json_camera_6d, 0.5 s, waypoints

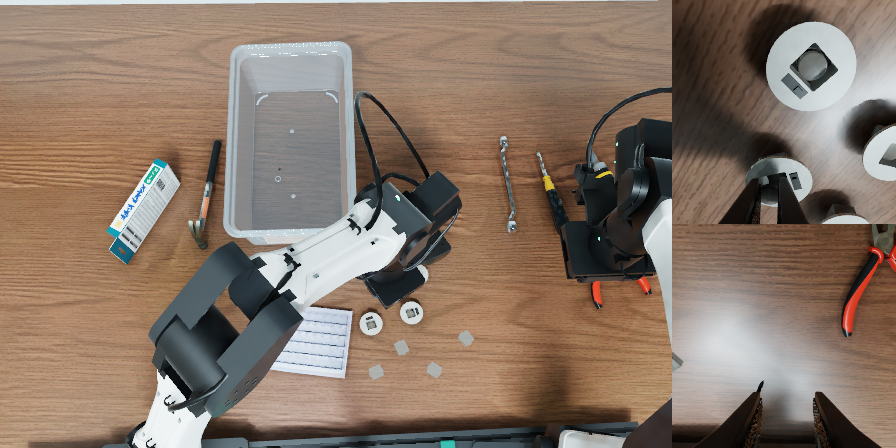R 320 57 803, 2 35 94, 100 -4 -1, 26. L 67 84 919, 2 36 93, 54 78 -31, 10. Camera 926, -3 -34 -94
{"right": {"position": [0.320, 0.057, 0.803], "rotation": [-0.031, -0.935, 0.353, 0.999, -0.037, -0.011], "gripper": 0.026}, "left": {"position": [0.067, 0.084, 0.919], "rotation": [0.843, -0.507, 0.180, 0.538, 0.784, -0.311], "gripper": 0.010}}

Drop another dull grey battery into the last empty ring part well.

{"right": {"position": [0.320, 0.057, 0.803], "rotation": [-0.032, -0.936, 0.352, 0.999, -0.038, -0.010], "gripper": 0.025}, "left": {"position": [0.070, 0.083, 0.918], "rotation": [0.844, -0.508, 0.170, 0.535, 0.779, -0.327], "gripper": 0.007}}
